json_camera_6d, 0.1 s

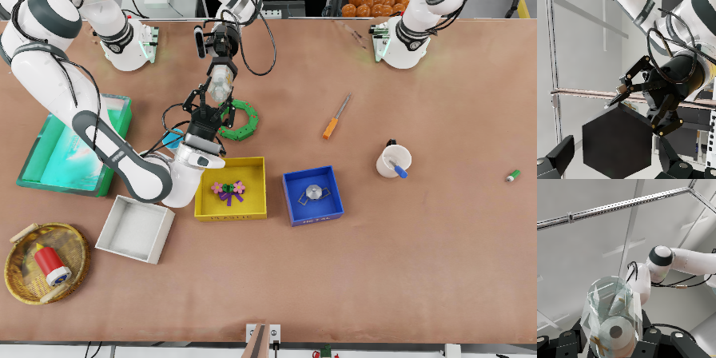R -124 -242 825, 41 -88 -24, 87 30 39, 55. L -125 -298 869, 0 77 -64, 2 64 77, 88. Camera 1039, -1 -32 -95
{"right": {"position": [-0.124, -0.242, 0.825], "rotation": [0.267, 0.370, -0.890, 0.874, 0.297, 0.386], "gripper": 0.055}, "left": {"position": [-0.125, -0.298, 0.869], "rotation": [-1.000, 0.016, 0.013, 0.020, 0.638, 0.770], "gripper": 0.088}}

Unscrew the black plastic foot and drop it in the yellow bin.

{"right": {"position": [-0.124, -0.242, 0.825], "rotation": [0.267, 0.371, -0.890, 0.874, 0.296, 0.386], "gripper": 0.015}, "left": {"position": [-0.124, -0.290, 0.863], "rotation": [-1.000, 0.017, 0.008, 0.017, 0.628, 0.778], "gripper": 0.089}}
